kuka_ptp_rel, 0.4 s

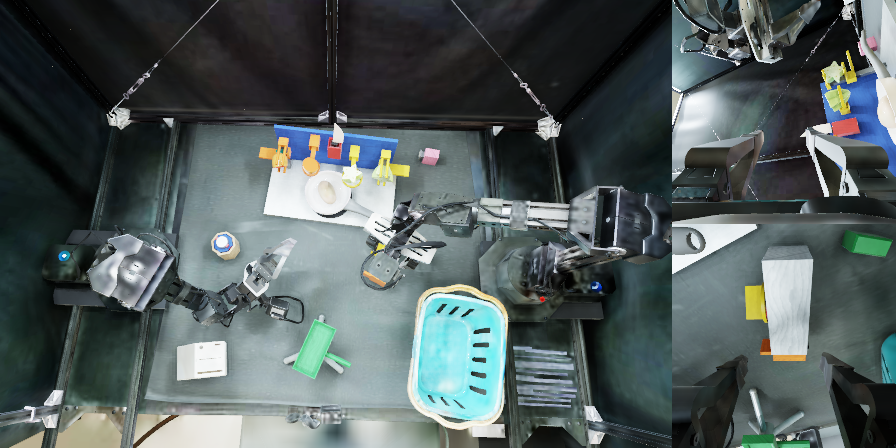R joints -14 -5 31 17 58 -82, 27 -138 113, -21 15 -97, -50 -87 -3, 61. L joints -23 30 51 121 102 -58, 36 80 161, 58 -75 30, 49 3 -87, 40. Camera -192 -20 1043, 30 0 -95, 3 -100 1

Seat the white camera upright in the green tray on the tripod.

R: PTP_REL {A1 0.26, A2 0.22, A3 0.30, A4 -0.13, A5 -0.57, A6 0.22}
R: GRIP(61.2)
L: GRIP(40.1)
